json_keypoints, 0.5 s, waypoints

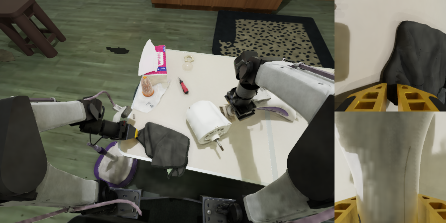R 354 -235 65, 6 -19 -98, -92 -38 2, 50. L 236 163 21, 10 -71 -70, -11 -70 70, 8. Camera 68 3 573, 45 6 -89, 9 -100 -2
{"right": {"points": [346.4, -211.9, 182.7, 386.2, -221.7, 64.7, 321.7, -248.4, 65.8]}, "left": {"points": [224.1, 247.9, 104.8, 234.0, 152.7, 31.0, 237.2, 172.7, 11.1]}}

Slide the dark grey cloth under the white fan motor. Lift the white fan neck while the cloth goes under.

{"right": {"points": [350.4, -221.8, 247.3, 368.1, -229.5, 128.1, 342.4, -240.3, 128.2]}, "left": {"points": [232.6, 243.5, 106.2, 243.2, 151.5, 29.2, 245.4, 165.6, 15.3]}}
